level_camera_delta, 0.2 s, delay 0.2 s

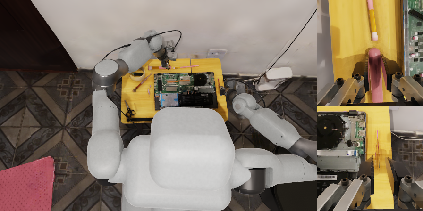R 356 1210 490, -3 82 57, 100 0 5, 20. L 59 1271 643, 27 96 1, 3 0 -100, 16. Camera 1285, 0 95 30, 100 0 0

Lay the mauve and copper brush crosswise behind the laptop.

R500500500500500500501 L500501499500499500515
